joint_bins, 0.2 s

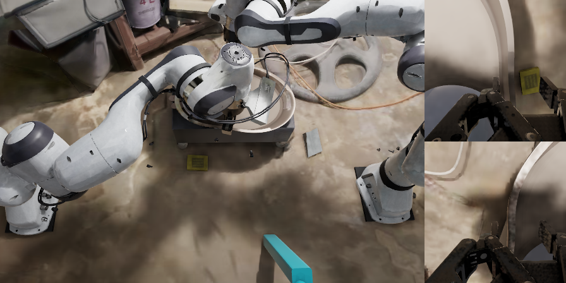R joints 41 23 15 -92 -4 117 -52, 398 -100 250, -2 5 -100, -96 -27 0, 53. L joints 66 -64 -103 -59 -60 87 -135, 145 -83 251, 1 0 -100, -96 26 -1, 53. Camera -284 -29 1123, 39 1 -92, -3 -100 -2

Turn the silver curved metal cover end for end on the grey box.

128 129 128 130 128 128 128 157 132 127 127 133 126 127 123 157
